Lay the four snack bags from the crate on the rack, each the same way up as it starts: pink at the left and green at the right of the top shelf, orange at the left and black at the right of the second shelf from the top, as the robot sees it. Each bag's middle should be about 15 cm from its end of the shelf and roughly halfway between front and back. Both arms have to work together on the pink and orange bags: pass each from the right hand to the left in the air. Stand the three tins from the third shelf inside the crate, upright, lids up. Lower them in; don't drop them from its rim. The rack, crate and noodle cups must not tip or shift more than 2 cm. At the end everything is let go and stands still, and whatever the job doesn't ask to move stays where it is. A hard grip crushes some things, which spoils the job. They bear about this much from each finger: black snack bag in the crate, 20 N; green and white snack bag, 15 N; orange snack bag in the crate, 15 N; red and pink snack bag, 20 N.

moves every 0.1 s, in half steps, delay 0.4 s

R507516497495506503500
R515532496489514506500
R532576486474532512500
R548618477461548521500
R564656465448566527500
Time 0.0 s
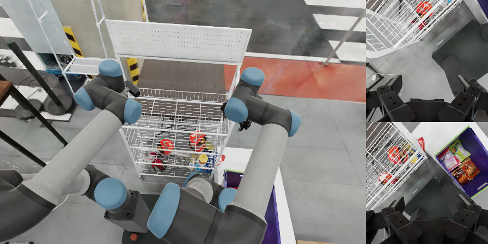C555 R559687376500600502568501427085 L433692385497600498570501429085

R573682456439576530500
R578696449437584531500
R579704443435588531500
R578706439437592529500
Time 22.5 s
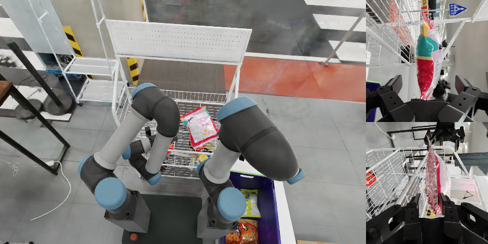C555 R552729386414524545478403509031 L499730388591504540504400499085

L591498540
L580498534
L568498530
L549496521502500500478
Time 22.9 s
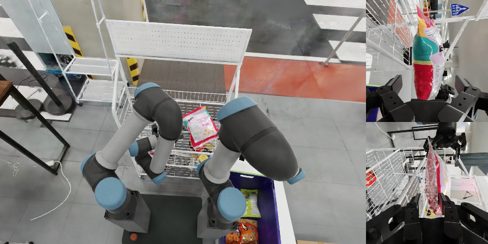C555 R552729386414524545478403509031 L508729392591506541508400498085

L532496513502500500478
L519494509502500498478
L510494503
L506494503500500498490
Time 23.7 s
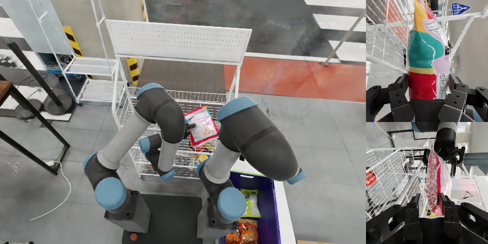C555 R552729386414524545478403509031 L520730397591506542509400497063

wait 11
L500500500500500500505
L500500500500500500505
L500500500500500500496
hold
L500500500500500500495
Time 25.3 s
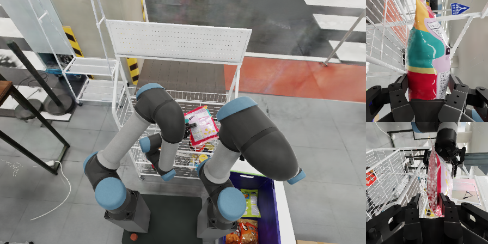C555 R552729386414524545478403509031 L521729398591506542508400497063

L500500500500500500494
L498502500
hold
hold
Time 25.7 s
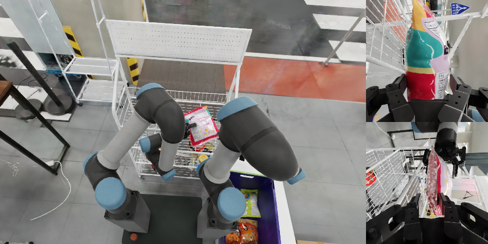C555 R552729386414524545478403509031 L521729397591506542508400497068

hold
hold
hold
L500502502500500500506
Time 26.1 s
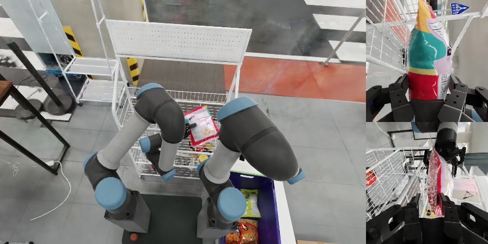C555 R552729386414524545478403509031 L521729397591506542508400497062

L500502502500500500506
L500500502500500500496
hold
L500500500500500500494
L500500500500500500493
hold
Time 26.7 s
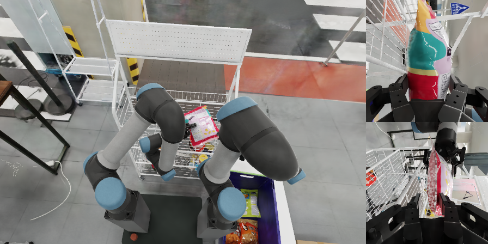C555 R552729386414524545478403509031 L521729397591506541508400497064

hold
hold
hold
hold
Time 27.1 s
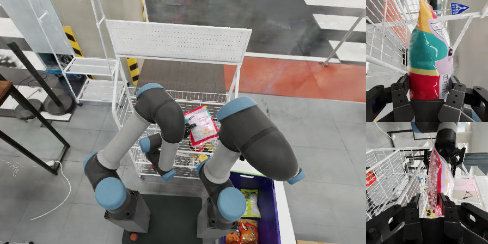C555 R552729386414524545478403509031 L521729397591506542508400497059

hold
L500500500500500500505
L500500500500500500505
L500500500500500500496
hold
L500500500500500500495
L500500500500500500494
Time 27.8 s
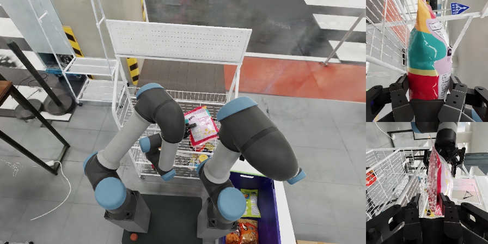C555 R552729386414524545478403509031 L521729397591506542508400497060

hold
hold
hold
hold
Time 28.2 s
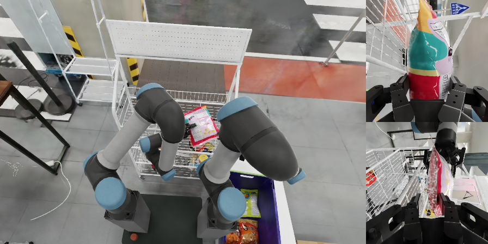C555 R552729386414524545478403509031 L521729397591506542508400497058

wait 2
L500500500500500500506
L500500500500500500506
L500500500500500500496
hold
L500500500500500500494
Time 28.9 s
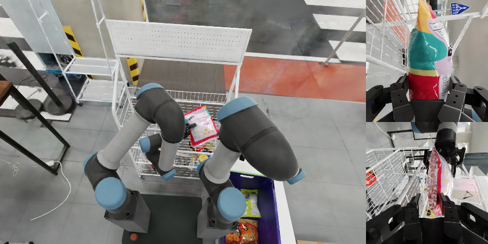C555 R552729386414524545478403509031 L521729397591506542508400497059

L500500500500500500493
hold
hold
hold
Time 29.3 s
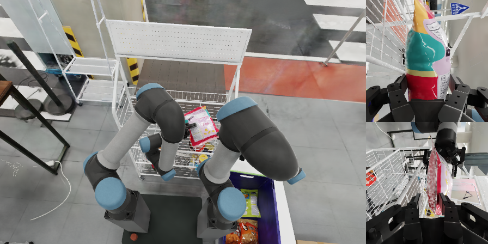C555 R552729385414524545478403509031 L521729397591506542508400497065

hold
hold
hold
L500500500500500500506
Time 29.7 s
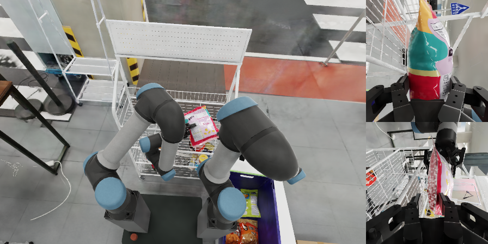C555 R552729386414524545478403509031 L521729397591506542508400497058

L500500500500500500506
L500500500500500500496
hold
L500500500500500500494
L500500500500500500493
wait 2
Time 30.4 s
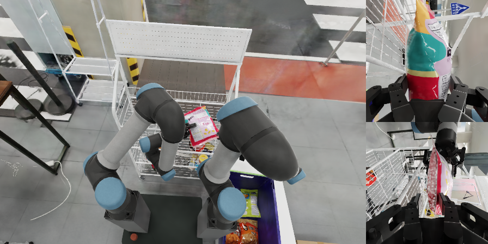C555 R552729386414524545478403509031 L521729397591506542508400497063

hold
hold
hold
hold
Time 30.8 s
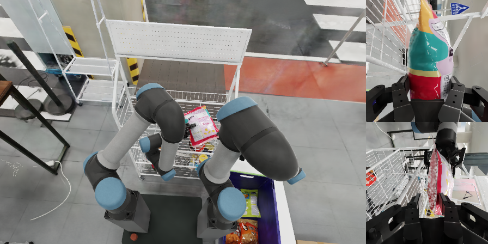C555 R552729386414524545478403509031 L521729397591506542508400497056

L500500500500500500505
L500500500500500500505
L500500500500500500496
hold
L500500500500500500495
L500500500500500500494
hold
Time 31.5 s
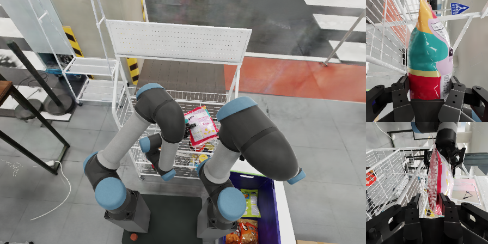C555 R552729386414524545478403509031 L521729397591506542508400497059

hold
hold
hold
hold
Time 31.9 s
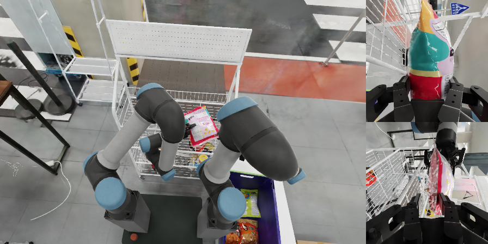C555 R552729386414524545478403509031 L521729397591506542508400497054

hold
L500500500500500500506
L500500500500500500506
L500500500500500500496
hold
L500500500500500500494
L500500500500500500493
